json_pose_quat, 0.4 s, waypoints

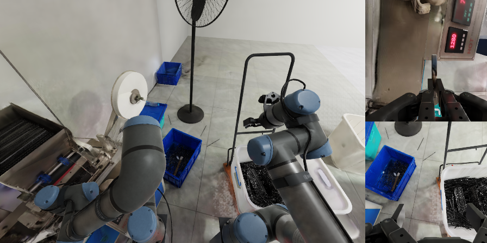R 376 -281 1113, 48 0 -88, -1 -100 -1, 87. L 44 555 754, 0 -1 -100, -21 -98 0, 7. Camera -118 43 1648, 69 4 -72, 5 -100 -1
{"right": {"position": [0.376, -0.281, 1.113], "rotation": [0.004, -0.969, 0.007, -0.247], "gripper": 0.087}, "left": {"position": [0.044, 0.555, 0.754], "rotation": [0.003, 0.994, -0.105, 0.002], "gripper": 0.007}}

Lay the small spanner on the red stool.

{"right": {"gripper": 0.088}, "left": {"position": [-0.071, 0.524, 0.789], "rotation": [0.000, 0.999, -0.038, 0.001], "gripper": 0.000}}
